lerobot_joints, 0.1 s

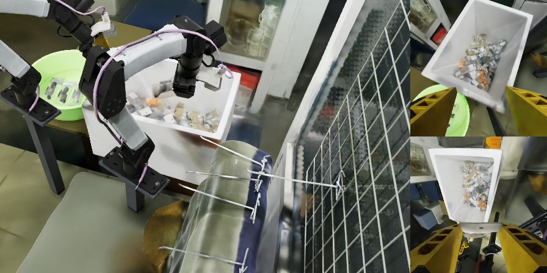R joints -14 70 70 -77 -17 52, 232 -234 545, 30 22 -93, -84 -40 -36, 55. L joints -8 65 40 -32 25 30, 261 116 457, 41 -49 -77, -73 -68 4, 78. Camera -490 -666 1300, 59 28 -76, 54 -83 12
{"right_j1.pos": -14.1, "right_j2.pos": 69.5, "right_j3.pos": 70.4, "right_j4.pos": -77.0, "right_j5.pos": -17.0, "right_j6.pos": 51.6, "right_grip.pos": 58, "left_j1.pos": -8.3, "left_j2.pos": 64.9, "left_j3.pos": 39.6, "left_j4.pos": -32.5, "left_j5.pos": 24.8, "left_j6.pos": 30.2, "left_grip.pos": 82}

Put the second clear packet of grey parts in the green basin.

{"right_j1.pos": -4.2, "right_j2.pos": 75.8, "right_j3.pos": 72.4, "right_j4.pos": -76.9, "right_j5.pos": -16.9, "right_j6.pos": 63.8, "right_grip.pos": 52, "left_j1.pos": -13.9, "left_j2.pos": 62.6, "left_j3.pos": 40.9, "left_j4.pos": -31.2, "left_j5.pos": 25.8, "left_j6.pos": 28.1, "left_grip.pos": 83}
